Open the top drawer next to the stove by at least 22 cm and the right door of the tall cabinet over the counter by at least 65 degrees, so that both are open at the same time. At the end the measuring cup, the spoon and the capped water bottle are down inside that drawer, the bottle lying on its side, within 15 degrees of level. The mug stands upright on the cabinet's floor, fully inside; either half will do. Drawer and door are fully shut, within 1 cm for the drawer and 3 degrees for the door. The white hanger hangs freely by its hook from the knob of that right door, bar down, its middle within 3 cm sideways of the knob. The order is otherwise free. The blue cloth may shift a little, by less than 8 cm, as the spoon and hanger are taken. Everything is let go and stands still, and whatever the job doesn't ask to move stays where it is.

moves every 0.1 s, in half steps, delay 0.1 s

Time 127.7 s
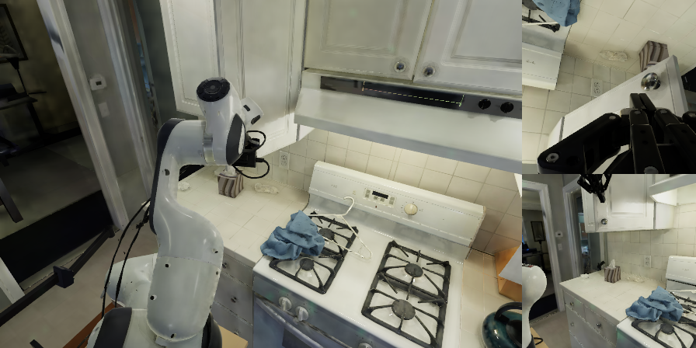C531 R488606452510574567401501514000e459629315

R514558566505464503500e560518524
R518562580504464500500
R511556572502468501500
R510554578502470501500
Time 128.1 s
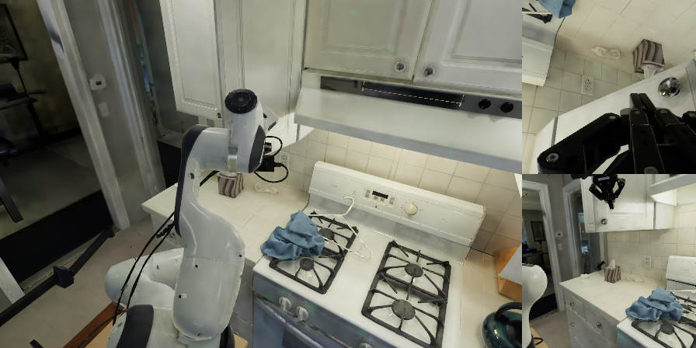C531 R495611458503572569400500504000e465630317

R513550584502470501500
R520552591502468501500
R513546580502472501500
R503544581502472501500
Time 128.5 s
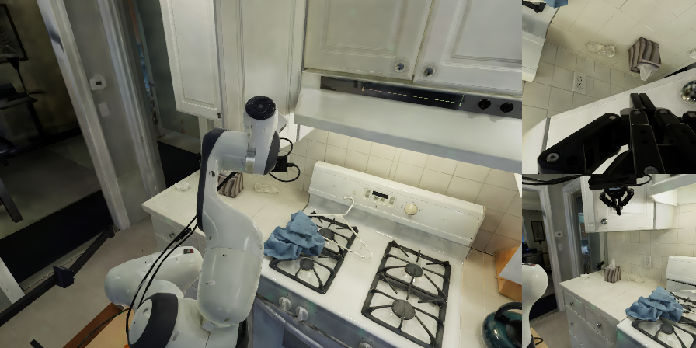C531 R500616467497571570400500495000e472630321

R493538575502476501500
R489538570502476501500
R487536565502478501500
R485534556500480500500
